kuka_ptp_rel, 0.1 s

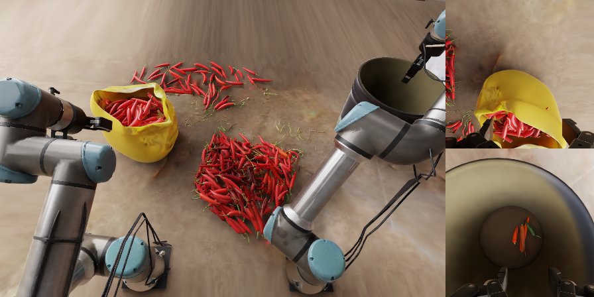R joints 48 -48 20 -62 -90 -89, 634 -692 400, 0 0 -100, -73 69 0, 54. L joints 84 -131 113 -101 -87 -5, 321 417 422, 48 0 -88, 0 100 0, 87. Camera -157 36 1031, 56 -2 -83, 1 -100 3

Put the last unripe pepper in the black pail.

R: PTP_REL {A1 0.02, A2 -0.18, A3 0.40, A4 -0.24, A5 -0.04, A6 0.01}
R: GRIP(87.6)
L: GRIP(87.2)
